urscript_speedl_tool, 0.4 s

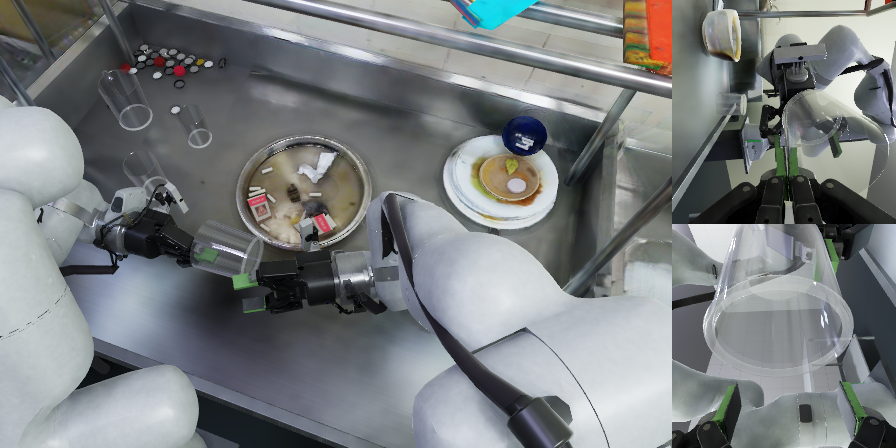R -165 748 344, -99 0 -15, 0 100 0, 88. L -233 786 438, 94 -6 -33, -6 -100 2, 4. Camera 974, 0 84 54, 100 0 0

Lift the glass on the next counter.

speedl(in_tool([-0.001, -0.005, -0.001, 0.00, 0.00, 0.01]), a=5) # right
rq_move(0) # right
speedl(in_tool([0.000, 0.001, 0.001, 0.00, 0.00, 0.00]), a=5) # left
rq_move(255) # left
